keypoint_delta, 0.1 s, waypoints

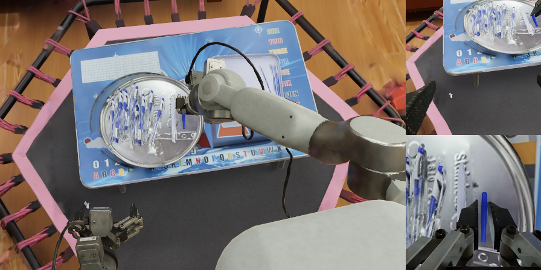R -48 1244 632, -28 92 28, 96 27 5, 14. L -202 1133 354, -6 61 79, 100 0 7, 100. Camera 1262, 0 91 42, 100 0 0

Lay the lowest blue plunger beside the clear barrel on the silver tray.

R501470500459489498537511502
